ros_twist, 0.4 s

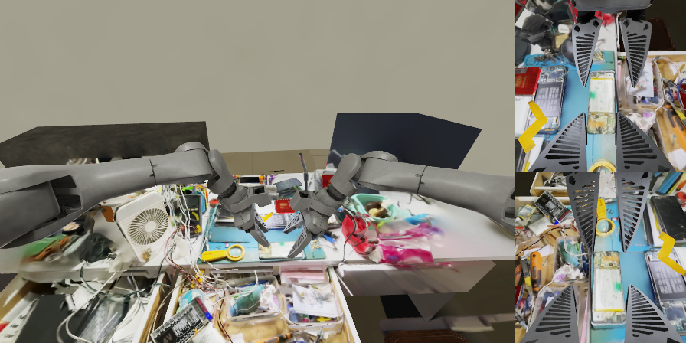R 518 -78 70, -1 48 -88, 100 2 0, 91. L 529 4 88, 7 -45 -89, -100 -6 -5, 50. Base. Camera 50 25 666, 84 1 -54, 0 -100 -1

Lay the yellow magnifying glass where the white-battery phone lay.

right_twist: {linear: {x: 0.002, y: 0.000, z: 0.005}, angular: {x: 0.00, y: 0.00, z: 0.00}}
right_gripper: {position: 0.091}
left_twist: {linear: {x: 0.005, y: -0.002, z: 0.012}, angular: {x: -0.05, y: 0.00, z: 0.00}}
left_gripper: {position: 0.051}
cmd_vel: {linear: {x: 0.000, y: 0.000}, angular: {z: 0.000}}
